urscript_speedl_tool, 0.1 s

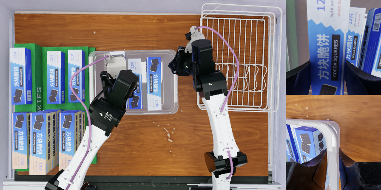R 119 861 107, -39 81 44, 91 42 2, 17. L -86 821 27, -6 85 53, 100 3 6, 51. Camera 971, 0 100 -2, 100 0 0

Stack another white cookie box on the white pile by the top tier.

speedl(in_tool([0.000, 0.000, 0.000, 0.00, 0.00, 0.00]), a=5) # right
rq_move(255) # right
speedl(in_tool([0.052, -0.120, -0.046, 0.04, 0.09, 0.14]), a=5) # left
rq_move(224) # left
